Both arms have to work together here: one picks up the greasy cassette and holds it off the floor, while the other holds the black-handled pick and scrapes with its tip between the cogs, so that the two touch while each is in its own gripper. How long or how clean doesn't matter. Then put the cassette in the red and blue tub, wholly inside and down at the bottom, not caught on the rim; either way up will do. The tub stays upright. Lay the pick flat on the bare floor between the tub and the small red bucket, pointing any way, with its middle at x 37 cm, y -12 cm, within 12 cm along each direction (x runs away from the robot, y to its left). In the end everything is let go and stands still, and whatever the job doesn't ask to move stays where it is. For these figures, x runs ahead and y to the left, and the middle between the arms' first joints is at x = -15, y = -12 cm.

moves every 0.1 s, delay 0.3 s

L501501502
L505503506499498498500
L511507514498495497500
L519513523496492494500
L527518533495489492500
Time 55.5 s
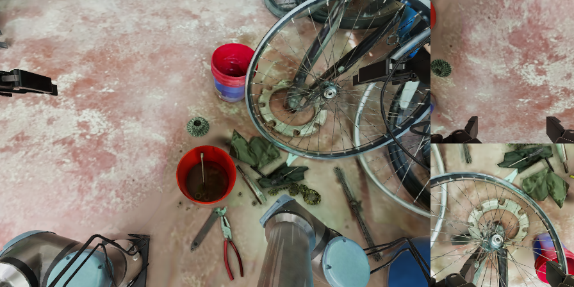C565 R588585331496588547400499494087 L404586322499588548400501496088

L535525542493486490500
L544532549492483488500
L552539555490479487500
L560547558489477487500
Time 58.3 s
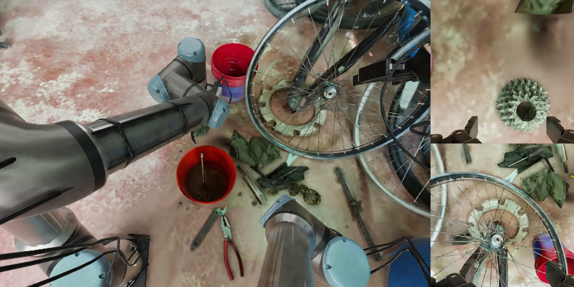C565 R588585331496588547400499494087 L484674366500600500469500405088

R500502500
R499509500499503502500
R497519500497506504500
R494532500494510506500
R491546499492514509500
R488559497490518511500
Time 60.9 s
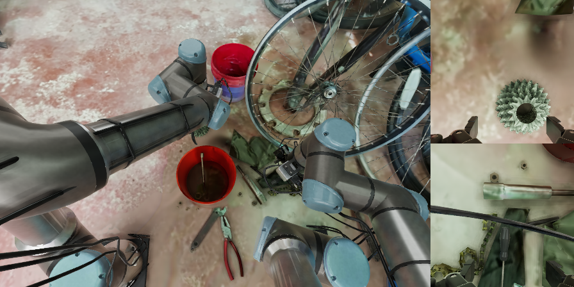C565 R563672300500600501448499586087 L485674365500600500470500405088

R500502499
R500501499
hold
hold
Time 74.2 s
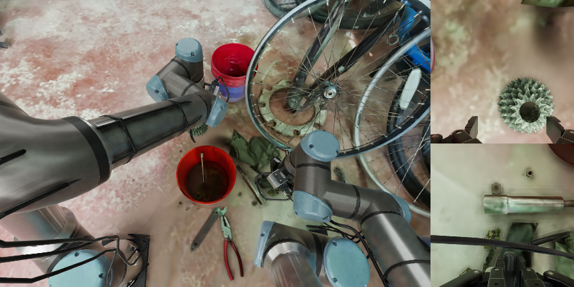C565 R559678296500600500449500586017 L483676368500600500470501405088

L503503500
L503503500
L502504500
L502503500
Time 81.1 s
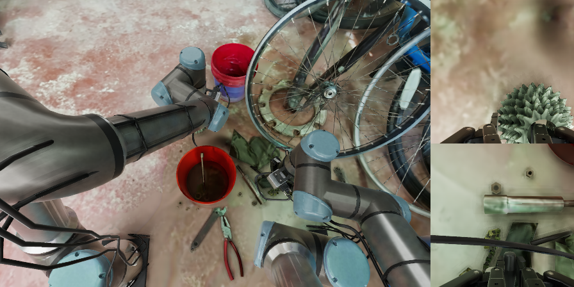C565 R559678296500600500449500586017 L483682367499600499470499405038

hold
hold
hold
hold
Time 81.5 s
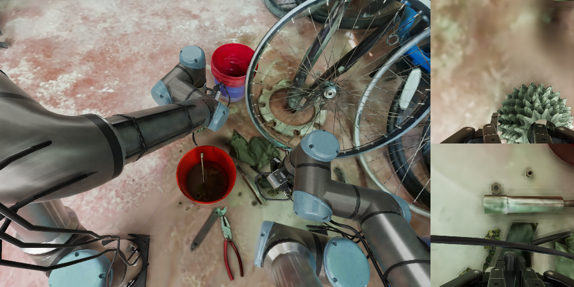C565 R559678296500600500449500586017 L484682368500600500470500405038

hold
L494490501501499498490
L479461504505496493490
L457424504510492487490
L434389501516488481490
L442404499514490484490
L433394492517489482490
L433399486517489483490
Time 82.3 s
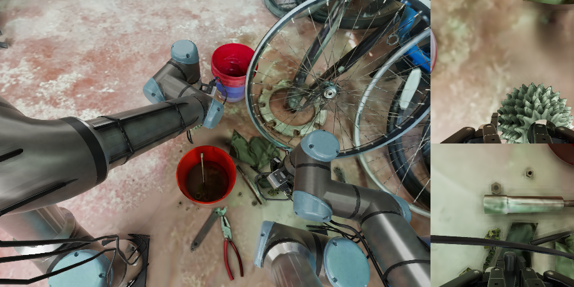C565 R559678296500600500449500586017 L478670369507600505474507404038

L441412484515491486490
L456437486511493490490
L472461490507496494490
L485480494504498497490
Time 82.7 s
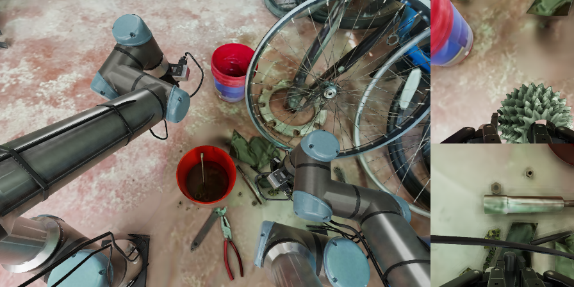C565 R559678296500600500449500586017 L462644367520596520486523404038

L492491497
L496496498
L498499499
hold
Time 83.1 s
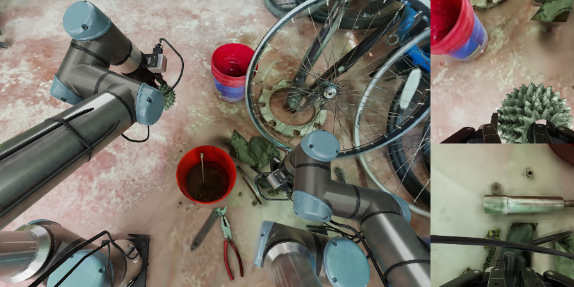C565 R559678296500600500449500586017 L455635365524593527490530405038

hold
hold
hold
hold
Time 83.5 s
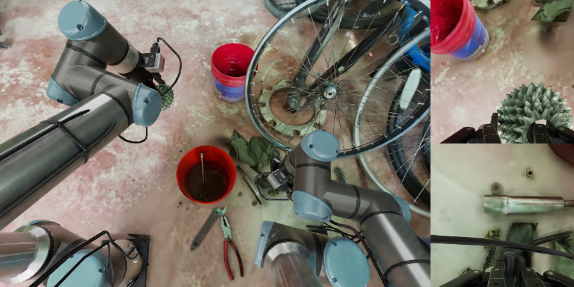C565 R559678296500600500449500586017 L455634365524593527490530405038

R495496505501497501490
R481486516501489505490
R458470533503478511490
R430452550504465518490
R400434562506453525490
R414444551505461521490
R393433552506455525490
R419450536504467519490
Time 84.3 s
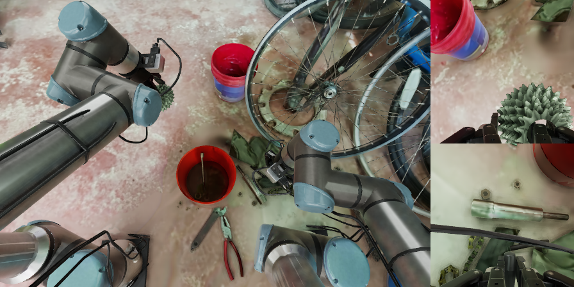C565 R548670305490599501433492574017 L455635365524593527490530405038

R397437536506459523490
R377427533507454527490
R397439525506462522490
R384433519507459525490
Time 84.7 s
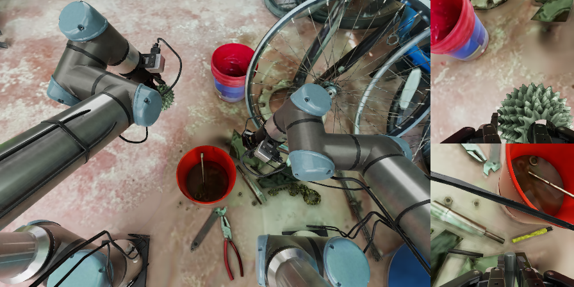C565 R525655317471596499415475547017 L455635365524593527490530405038

R384433511507461525490
R409448506505470520490
R415451501505472518490
R434463498503479514490
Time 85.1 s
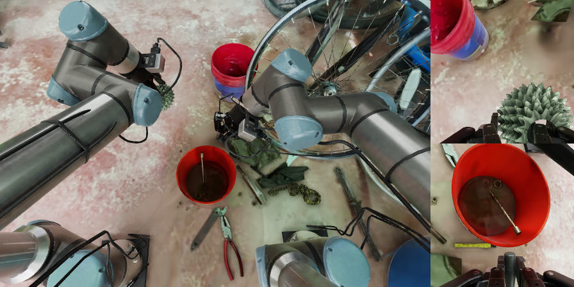C565 R502641323455589492411457518017 L455635365524593527490530405038

R454474498502485510490
R471484498501491506490
R484491499501495503490
R492496499501497502490
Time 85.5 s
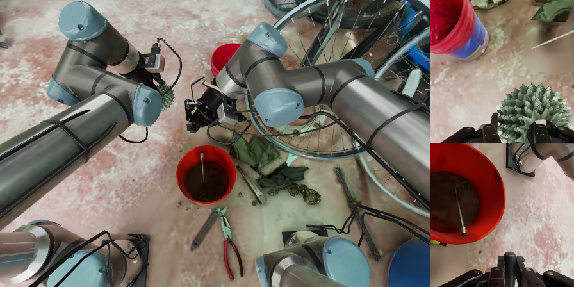C565 R479628324444581483418443494017 L455635365524593527490530405038

R496498500
R498499500
hold
hold
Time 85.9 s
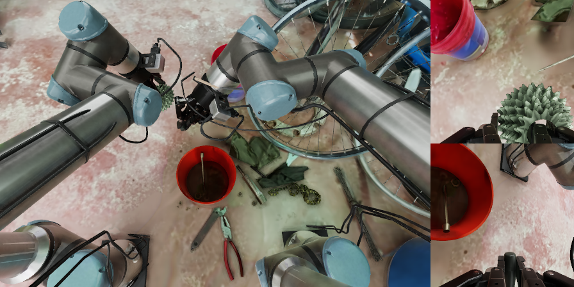C565 R475626324443580481420440490017 L455635365524593527490530405038

hold
hold
hold
R497502503
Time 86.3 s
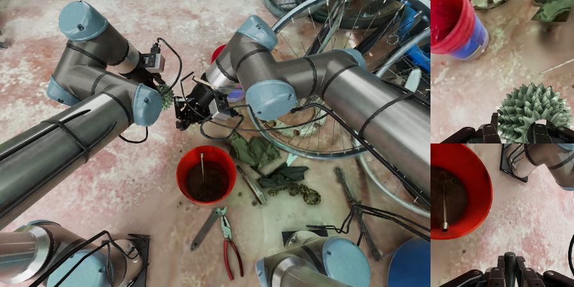C565 R475626324442579481421440489017 L455635365524593527490530405038

R494503507
R489504510
R485504511
R484503509
R484502507
R486503505
R489504504
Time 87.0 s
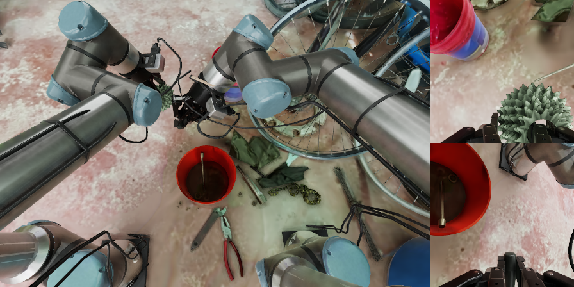C565 R473627326442580481421440489017 L455635365524593527490530405038

R492505500
R496505497
R497504493
R499505490
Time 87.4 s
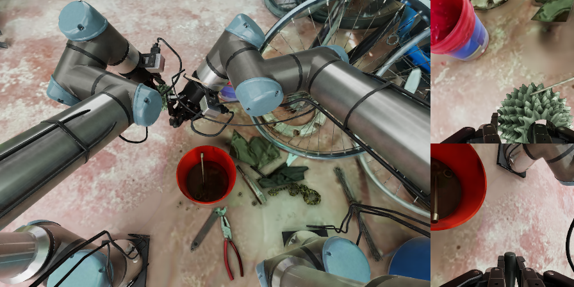C565 R469627328442580481421440489017 L455635365524593527490530405038

R498505488
R498504487
R500500494
R503497501
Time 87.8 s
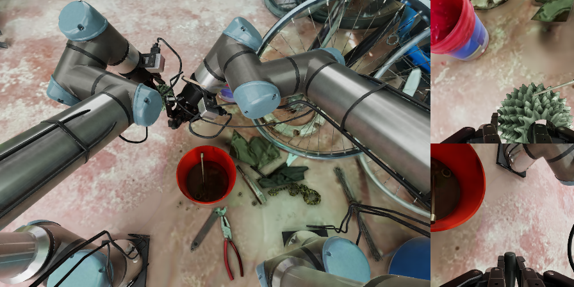C565 R469629326442580481421440489017 L455635365524593527490530405038

R501497508
R500498514
R499499510
R499502504
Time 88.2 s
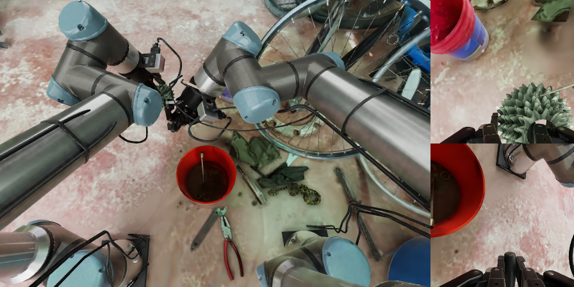C565 R468629325442580481421440489017 L455635365524593527490530405038

R499503498
R499503493
R499504490
R498504488
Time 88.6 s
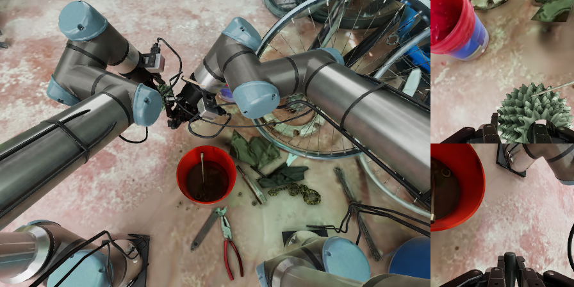C565 R468628327442580481421440489017 L455635365524593527490530405038

R503499490
R508494491
R513490491
R513490493
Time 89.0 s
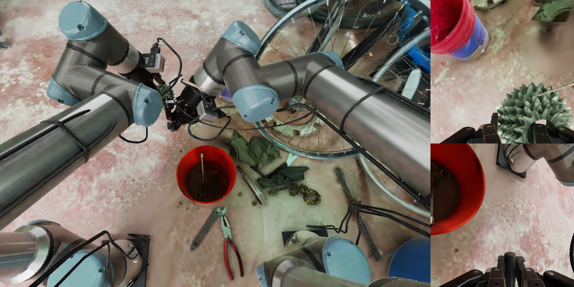C565 R468629325442580481421440489017 L455635365524593527490530405038

R512492495
R511494498
R510496499
R509497500
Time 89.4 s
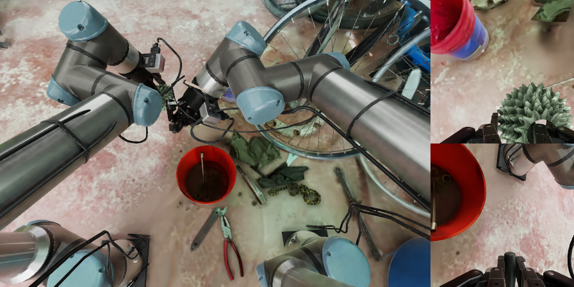C565 R470627323442580481421440489017 L455635365524593527490530405038

R508498501
R507498501
R507498501
R506498501
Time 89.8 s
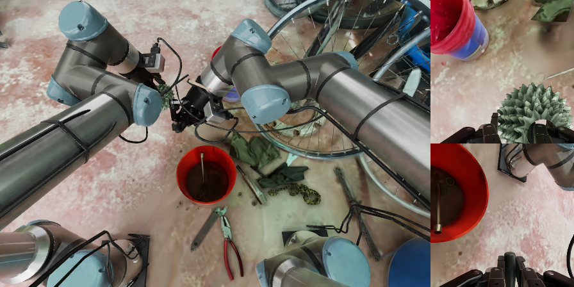C565 R472626323442580481421440489017 L455635365524593527490530405038

R505498500
R505497500
R504497500
R504497501
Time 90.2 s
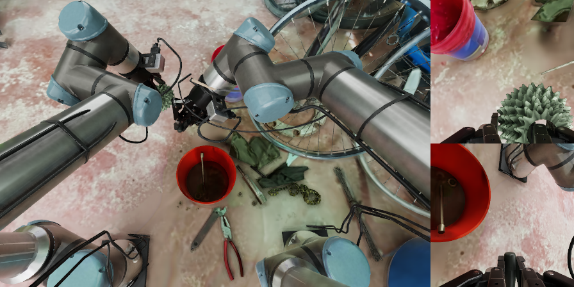C565 R474626323442580481421440489017 L455635365524593527490530405038

R504497501
R504497501
R504497501
R504497501
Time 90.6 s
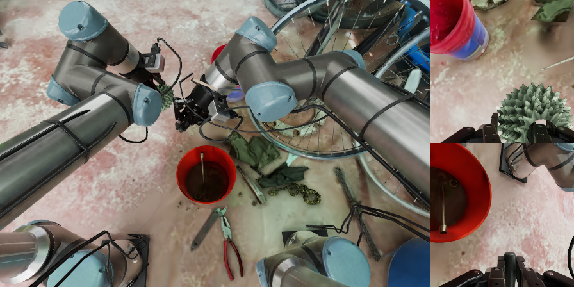C565 R475626323442579481421440489017 L455635365524593527490530405038

R504497501
R504497501
R504498501
R503498501
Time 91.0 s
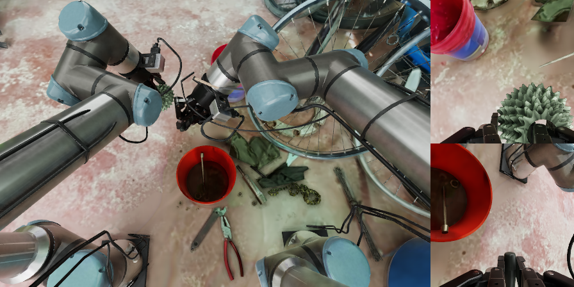C565 R476625323442579481421440489017 L455635365524593527490530405038

R502499501
R502499501
hold
hold
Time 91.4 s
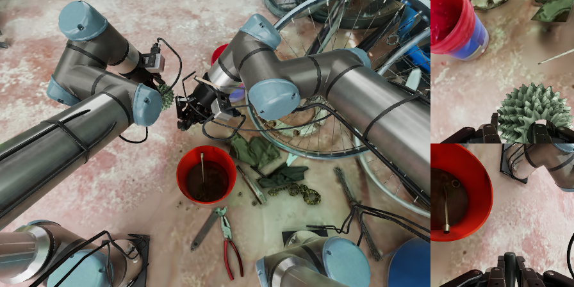C565 R476625324442579481421440489017 L455635365524593527490530405038

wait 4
R502507503500500498490
R508527512502500492490
R517556525504499485490
R529586539507498476490
R541612549510497468490
R535593541508498473490
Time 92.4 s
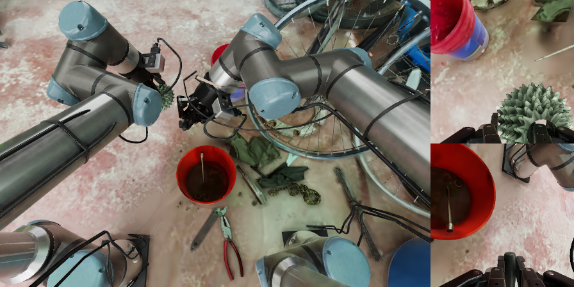C565 R478626325444581482419442488017 L455635365524593527490530405038

R541601544510498470490
R546601545511498469490
R549602545512498468490
R548594541512498470490
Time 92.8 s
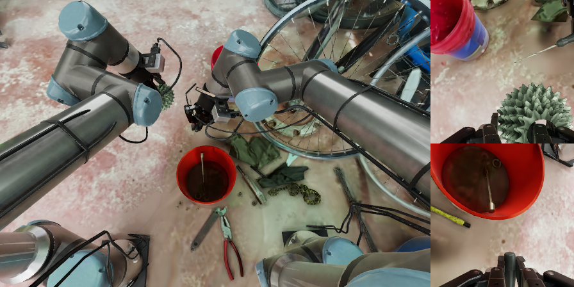C565 R487651336466593488408464483017 L455635365524593527490530405038

R539573532510498476490
R527549521507499483490
R516529511504500490490
R508516505502500495490
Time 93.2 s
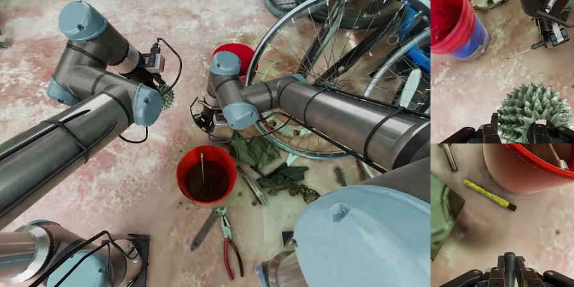C565 R497671346488599495403488480017 L455635365524593527490530405038

R504509501
R501505500
R500504499
R500503499
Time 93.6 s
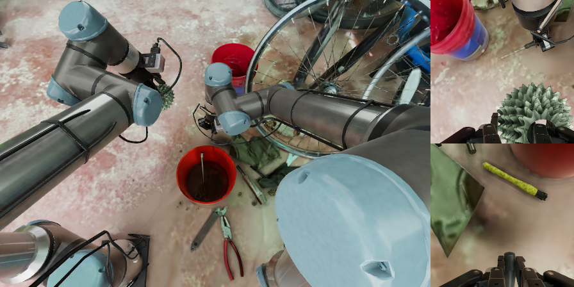C565 R502680350499600500402499479017 L455635365524593527490530405038

hold
hold
hold
R500505500
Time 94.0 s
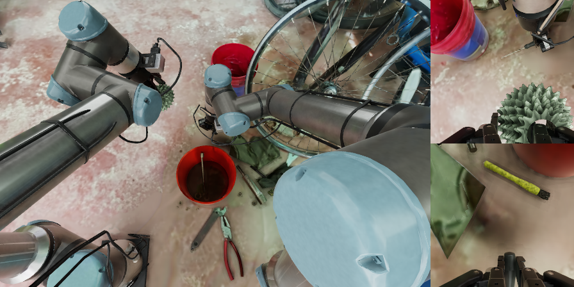C565 R502681350500600500402500479017 L455635365524593527490530405038

R500511500
R500510500
R500513500
R500514500
R500514500
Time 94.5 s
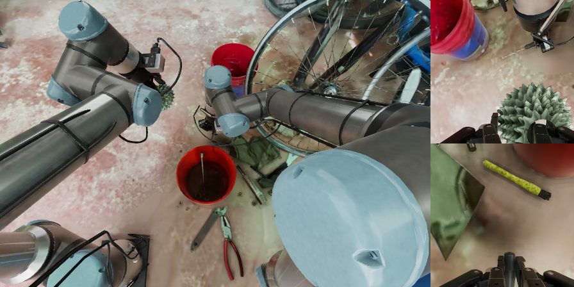C565 R502683350500600500402500479017 L455635365524593527490530405038

R500513501
R500510501
R500508501
R500505500
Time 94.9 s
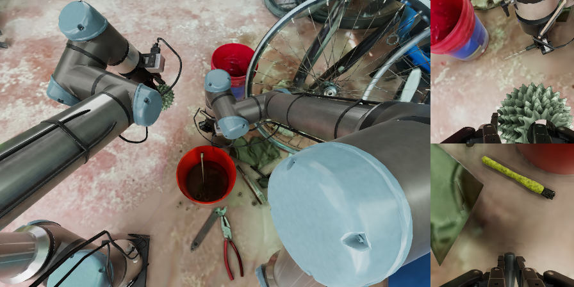C565 R502686350500600500402500479017 L455635365524593527490530405038

R500503500
R500501500500500500521
R500500500500500500521
R500500501500500500521
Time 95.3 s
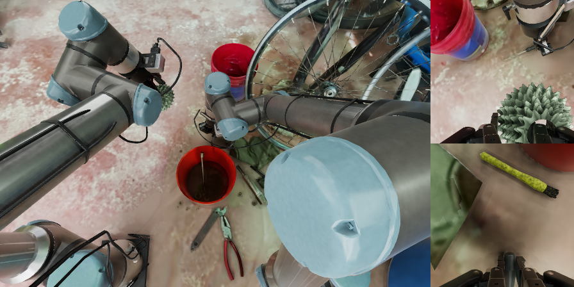C565 R502688350500600500402500479017 L455635365524593527490530405038

R500499501500500500521
R500499501500500500511
R500499501
hold
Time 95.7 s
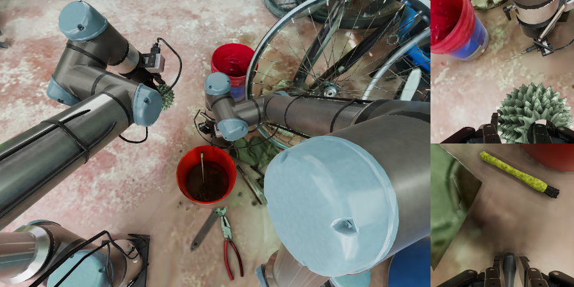C565 R502688350500600500402500479038 L455635365524593527490530405038

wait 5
R500494500
R500488499
R500482500500500500540
R500478500500500500540
R499476500500500500540
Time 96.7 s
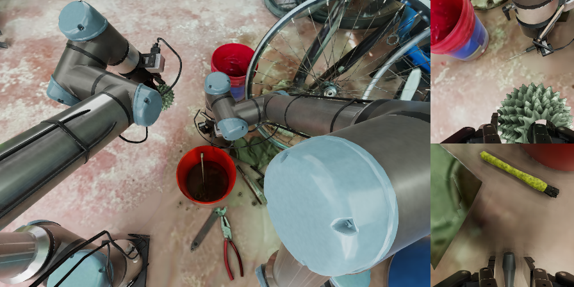C565 R502688350500600500402500479038 L455635365524593527490530405038

R499475500500500500540
R499481500500500500534
R500486500500500500519
R500492500500500500510
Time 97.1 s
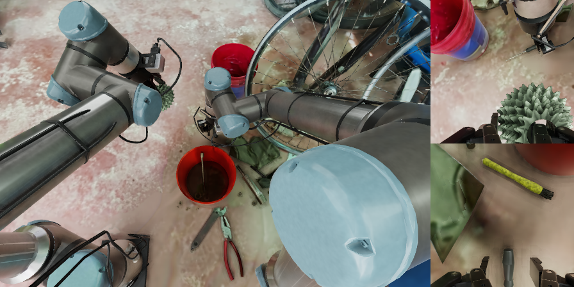C565 R502683350500600500402500479069 L455635365524593527490530405038

R500495500500500500509
R500497500
hold
hold
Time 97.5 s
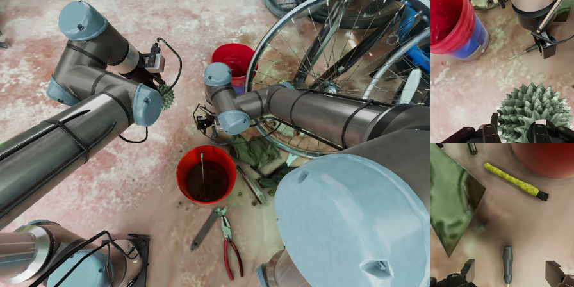C565 R502680350500600500402500479087 L455635365524593527490530405038

R504494499
R516480496500501500500
R535459490500503500500
R556438480500505500500
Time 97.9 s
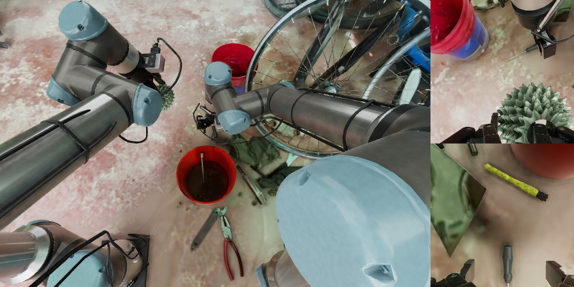C565 R502679350500600500402500479087 L455635365524593527490530405038

R574420467500507500500
R587409452500508500500
R570429458500507500500
R572430446500507500500
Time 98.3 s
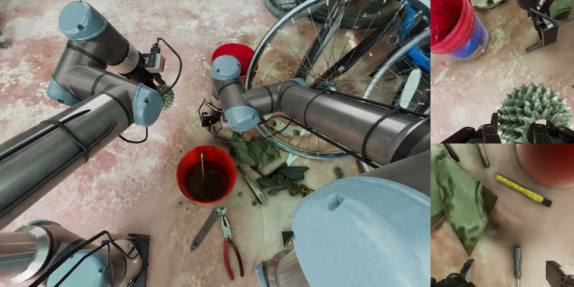C565 R509670348500600500402500481087 L455635365524593527490530405038

R570436435500508500500
R569439425500508500500
R563446421500508500500
R551458426500507500500
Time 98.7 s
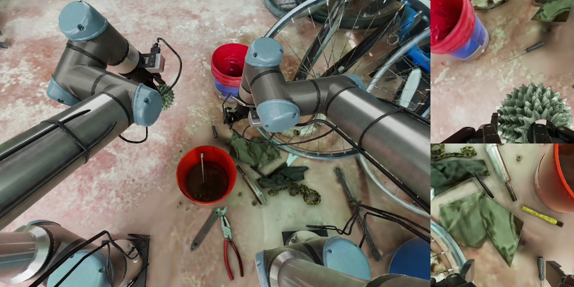C565 R530649336500600500401500488087 L455635365524593527490530405038

R537472441500505500500
R523484460499504500500
R513492476
R506497487
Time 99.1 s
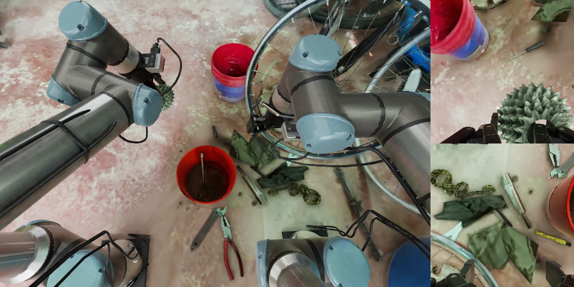C565 R544635318500600501400500494087 L455635365524593527490530405038

R503500494
R501501497
hold
hold
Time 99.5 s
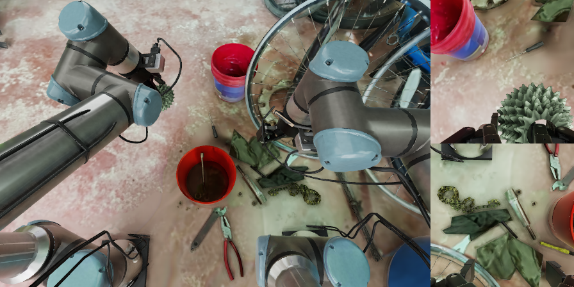C565 R547633312500600500400500496087 L455635365524593527490530405038

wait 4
L503499504
L510496514
L522491529499499500490
L537487547498498501490
L552484564498498502490
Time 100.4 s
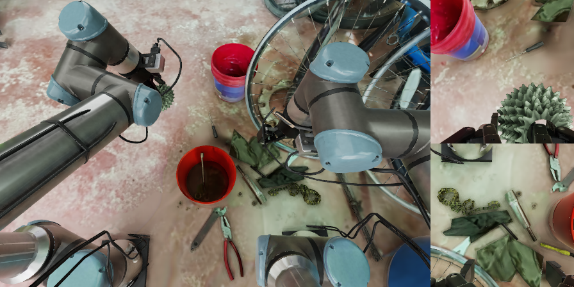C565 R548634311500600499400500496087 L455635365524593527490530405038

L567483577498497502490
L579485586498497503490
L590489590498496503490
L572494569498497503490
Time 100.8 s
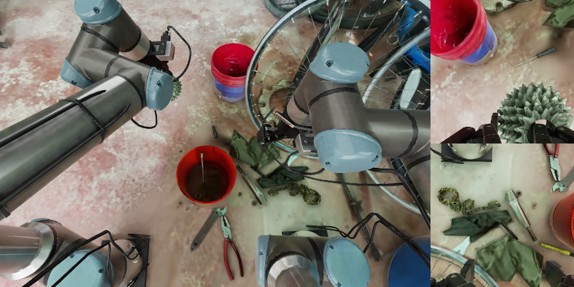C565 R548634312500600500400500496087 L465631377523594526491528405038

L576498567498497503490
L578503564498497503490
L584507563499497503490
L585511560499497503490
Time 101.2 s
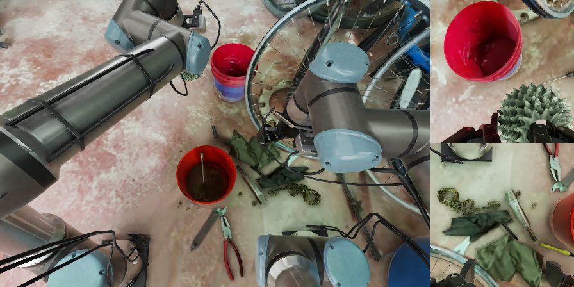C565 R548634312500600500400500496087 L484629397520595525493527404038

L580513551499497503490
L568514541499498502490
L551512529
L534509518
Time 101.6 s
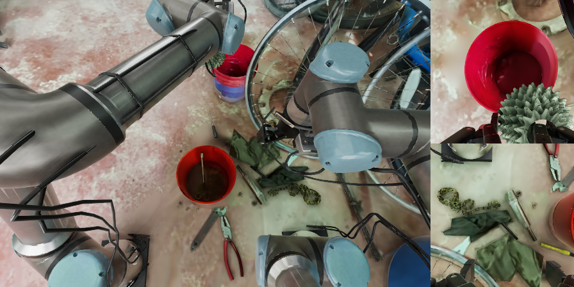C565 R548634312500600500400500496087 L503630411517596524495525403038

L520505510
L510503505
L505502502
L502501501
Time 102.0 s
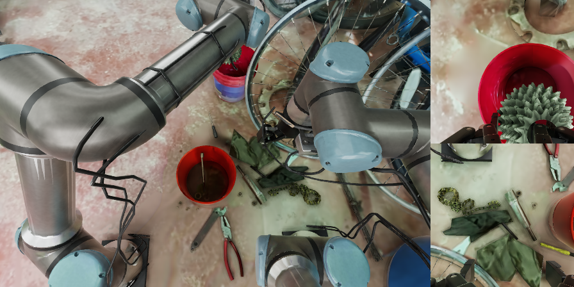C565 R548634312500600500400500496087 L515633418516596524496525403038

hold
hold
hold
hold
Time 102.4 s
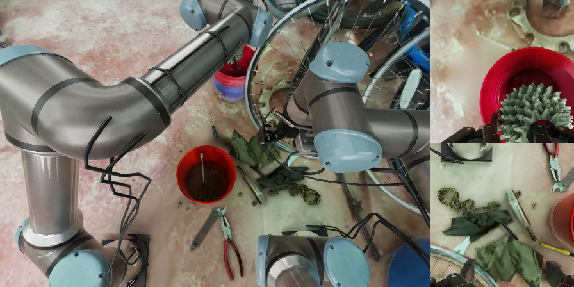C565 R548634312500600500400500496087 L516633418516596524496525403038

L501506500
L501512501
L501518501
L501521501
L501523501
L501524501
L501525500
L501524500
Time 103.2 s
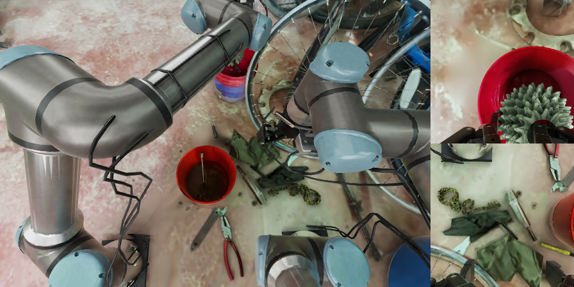C565 R548634312500600500400500496087 L517637419516596524496525403038

L502525500
L502525500
L502525500
L502524500
